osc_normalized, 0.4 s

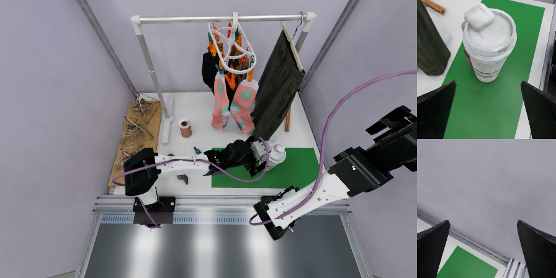R 107 -504 462, 47 -88 -6, -88 -48 0, 86. L 165 -184 184, 29 -89 -35, -95 -30 -3, 85. Camera -122 17 865, 49 3 -87, 0 -100 -3

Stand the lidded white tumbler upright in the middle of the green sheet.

[0.000, 0.000, 0.000, 0.000, 0.000, 0.000, -1.00, -0.002, 0.002, -0.004, 0.003, 0.009, -0.001, -1.00]
